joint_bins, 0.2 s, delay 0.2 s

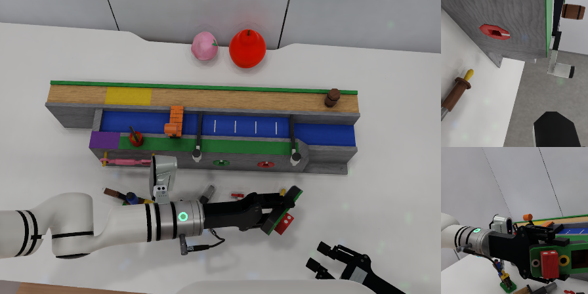R joints -28 100 -111 -75 132 68 -113, 188 -115 138, 53 83 -20, 75 -56 -34, 32. L joints -36 -94 175 68 -36 43 -113, 262 -51 141, 19 -95 -24, 29 -17 94, 45. Camera 112 40 771, 38 2 -93, 6 -100 0

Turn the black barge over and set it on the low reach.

132 132 126 120 125 119 133 129 128 128 128 128 128 128 128 128
